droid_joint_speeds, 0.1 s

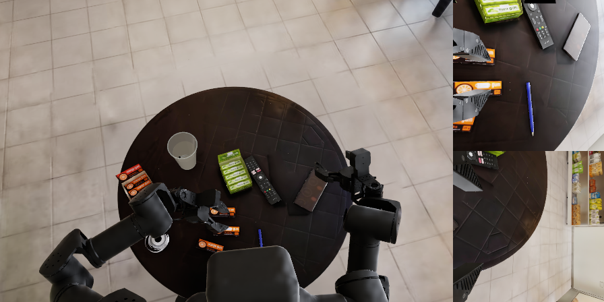R joints 4 -13 -22 -139 12 75 49, 479 -348 175, 78 20 -59, 24 -97 -2, 108. L joints -42 51 -64 -121 16 43 -52, 327 29 63, -7 -57 -82, -99 14 -1, 48. Camera 32 24 1210, 44 -2 -90, -9 -100 -2

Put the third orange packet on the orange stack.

[0.00, 0.00, 0.00, 0.00, 0.00, 0.00, 0.00, 0.00, 0.18, 0.04, -0.08, -0.08, -0.06, -0.05, 0.19, 0.55]
